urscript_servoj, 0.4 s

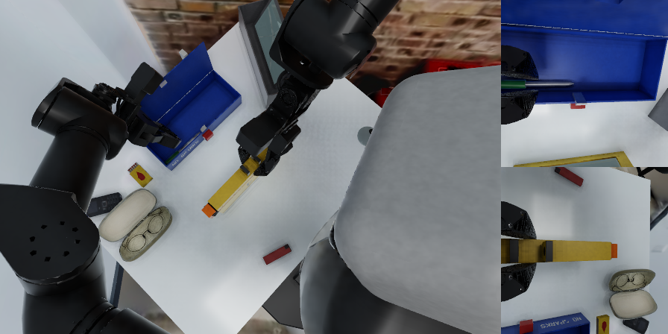R joints 71 -139 -54 -133 -80 32 -1, 278 -1 147, 0 51 -86, 100 1 1, 30. L joints 87 163 54 -62 60 24 -57, 482 70 67, -26 -32 -91, -96 3 27, 13. Camera 183 100 854, 13 -14 -98, -72 -69 0
servoj([1.2394, -2.4270, -0.9427, -2.3229, -1.3901, 0.5556, -0.0089]) # right
rq_move(172) # right
servoj([1.5233, 2.8458, 0.9414, -1.0744, 1.0475, 0.4222, -0.9954]) # left
rq_move(218) # left

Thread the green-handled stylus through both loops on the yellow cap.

rq_move(255) # right
servoj([1.6095, 3.0409, 0.8758, -0.7746, 0.9877, 0.4473, -1.2011]) # left
rq_move(220) # left
